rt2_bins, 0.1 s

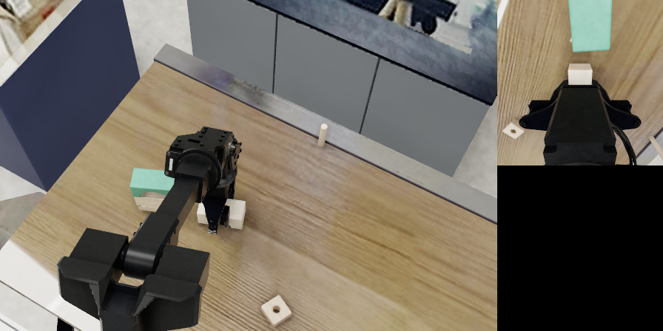R 342 96 31, -1 0 -100, 95 32 0, 29. Camera 7 -125 841, 44 24 -87, 47 -88 0

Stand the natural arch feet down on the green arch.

0 126 131 139 127 129 131 151
